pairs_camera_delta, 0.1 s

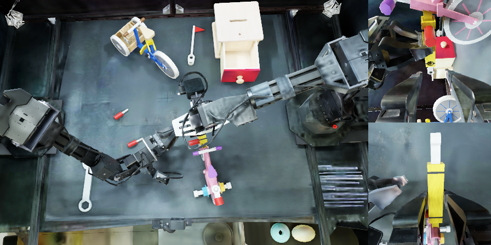R 45 15 837, -3 12 99, 97 -25 6, 21. L -14 18 846, 84 -52 14, 1 27 96, 34. Camera 914, -1 -30 -95

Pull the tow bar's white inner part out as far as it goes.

R: position x=+0 y=+0 z=+0 grip=-21 | L: position x=-2 y=-28 z=+5 rotation rx=+0.0 ry=+0.6 rz=+0.7 grip=+1
